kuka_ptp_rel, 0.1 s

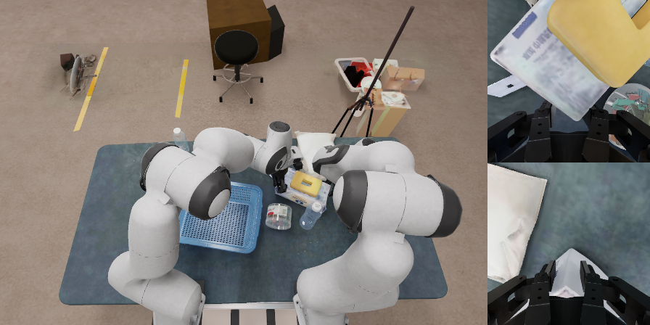R joints 2 6 -14 -151 24 153 -7, 407 -324 66, 0 16 -99, -95 -32 -6, 31. L joints -23 26 -15 -120 -5 138 -7, 416 -115 64, -20 -6 -98, -93 -31 21, 31. Camera -107 14 1174, 50 1 -87, 1 -100 0

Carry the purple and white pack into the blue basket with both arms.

R: PTP_REL {A1 0.00, A2 -1.07, A3 -0.24, A4 -0.14, A5 -1.31, A6 -0.85, A7 1.11}
R: GRIP(31.0)
L: PTP_REL {A1 0.09, A2 -0.69, A3 -0.10, A4 -0.03, A5 -0.16, A6 -0.70, A7 0.02}
L: GRIP(31.0)
